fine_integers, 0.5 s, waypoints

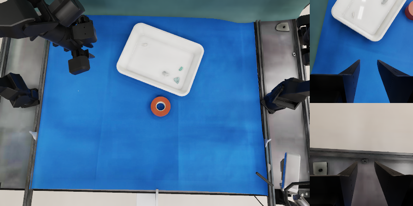R 215 -588 58, 1 -35 -94, -100 -4 1, 33. L 139 211 143, 8 -37 -93, -98 -20 -1, 34. Camera -162 10 791, 20 -3 -98, 1 -100 3
21480,-58846,5845,20729,-19813,3694,3291,13920,21068,14307,22248,-18120,4436,3353

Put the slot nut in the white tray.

21408,-58868,1009,21574,-19721,3254,3312,13926,21073,14286,22249,-18120,4435,3334
